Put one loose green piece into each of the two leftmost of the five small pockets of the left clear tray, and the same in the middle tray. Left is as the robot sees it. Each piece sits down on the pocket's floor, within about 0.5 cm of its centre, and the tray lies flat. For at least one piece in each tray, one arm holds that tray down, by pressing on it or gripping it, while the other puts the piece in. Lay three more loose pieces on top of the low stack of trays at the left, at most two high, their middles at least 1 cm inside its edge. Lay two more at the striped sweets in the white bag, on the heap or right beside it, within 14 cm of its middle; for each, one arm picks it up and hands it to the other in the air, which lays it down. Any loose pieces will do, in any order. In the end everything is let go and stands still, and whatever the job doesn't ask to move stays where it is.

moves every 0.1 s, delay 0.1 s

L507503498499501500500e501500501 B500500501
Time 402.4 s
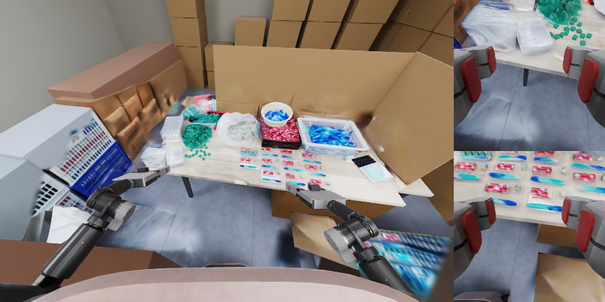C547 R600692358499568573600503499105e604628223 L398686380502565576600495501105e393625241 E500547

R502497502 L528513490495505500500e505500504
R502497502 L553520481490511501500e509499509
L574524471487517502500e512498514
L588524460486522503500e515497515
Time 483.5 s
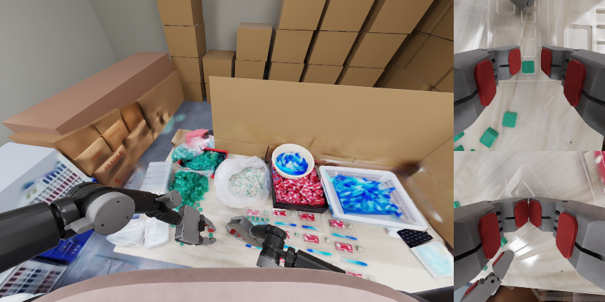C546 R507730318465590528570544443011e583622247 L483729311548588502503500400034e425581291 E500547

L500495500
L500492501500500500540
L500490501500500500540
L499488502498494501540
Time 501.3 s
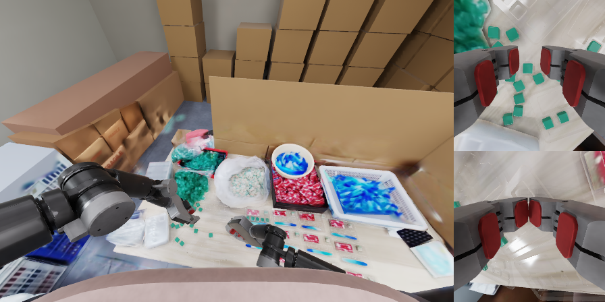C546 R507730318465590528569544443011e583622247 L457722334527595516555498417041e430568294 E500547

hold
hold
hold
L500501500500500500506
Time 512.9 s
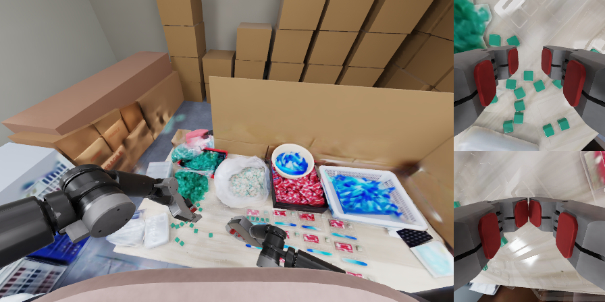C546 R507730318465590528569544443011e583622247 L460722337529594516556496417044e429570293 E500547

L511502512499500497500e493515499
L511503513499500497500e492517499
L510503514500500497500e490519498
L508503513500500498506e490519497
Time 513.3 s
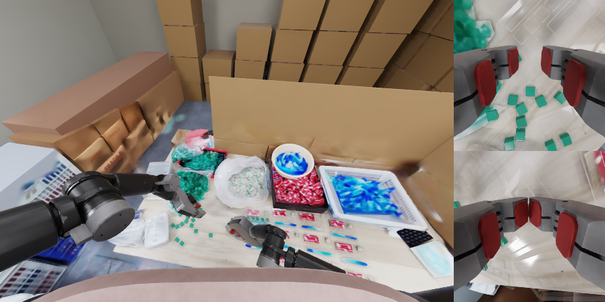C546 R507730318465590528569544443011e583622247 L465722343534593515555493417043e426577293 E500547

L506502512499501498500e489521496
L505502510e488523495
L502502509e489522494
L501501507500501500507e488522493
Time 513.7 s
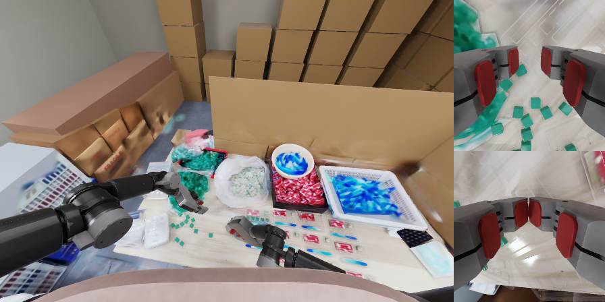C546 R507730318465590528569544443011e583622247 L468723348536592514554491417043e421585291 E500547

L499500504e486524492
L497500501499501501500e485523491
L497499500499501501500e482524491
L495499497500502502506e478524491
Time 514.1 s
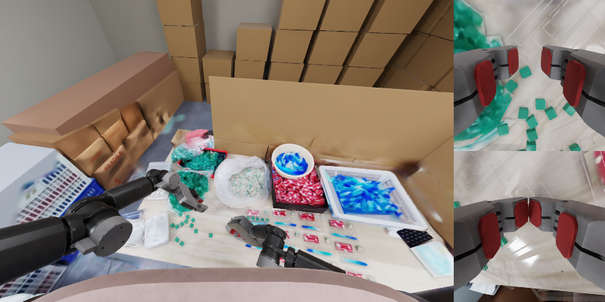C546 R507730318465590528569544443011e583622247 L467722350536592513554491416043e418595286 E500547

L491500493500503504500e482524486
L492498492501501503500e486521485
L493496491501500502500e487519484
L491494488500500503506e487517484
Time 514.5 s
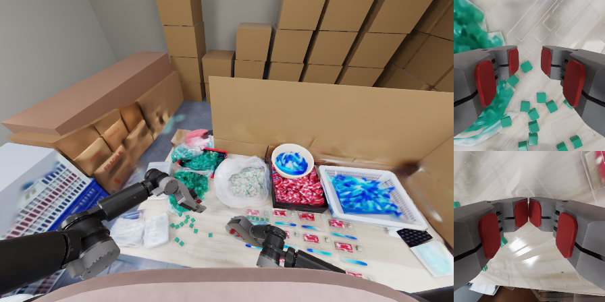C546 R507730318465590528570544444011e583622247 L464721348532594513552494415043e410604281 E500547

L492494488501500503500e488517485
L493493487501500503500e488517483
L492493486e489515484
L494492487501499501507e489513485
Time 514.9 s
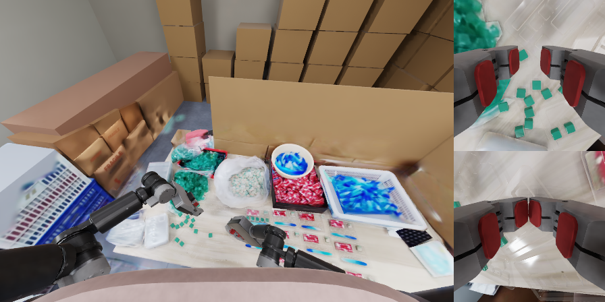C546 R507730318465590528570544444011e583622247 L461718343528595514553497415041e406610275 E500547

L494492487501499502500e489513485
L494493487501499502500e491510487
L495493489e492509488
L496494489501499501506e493508490
